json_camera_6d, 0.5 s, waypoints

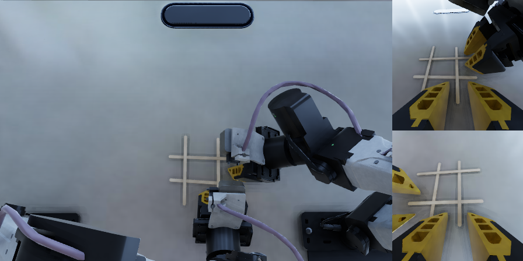R 76 59 699, -69 20 69, 3 -95 31, 32. L 46 124 667, 1 -64 77, 100 3 1, 31. Camera 699, 1 -28 -96
{"right": {"position": [0.076, 0.059, 0.699], "rotation": [-0.719, -0.235, -0.654, 0.033, -0.952, 0.306], "gripper": 0.032}, "left": {"position": [0.046, 0.124, 0.667], "rotation": [0.032, -0.771, -0.636, 0.999, 0.034, 0.010], "gripper": 0.031}}

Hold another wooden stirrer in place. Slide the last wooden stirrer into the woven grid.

{"right": {"position": [0.074, 0.046, 0.667], "rotation": [-0.713, -0.236, -0.660, 0.040, -0.954, 0.297], "gripper": 0.032}, "left": {"position": [0.040, 0.122, 0.645], "rotation": [0.034, -0.807, -0.589, 0.999, 0.020, 0.030], "gripper": 0.033}}
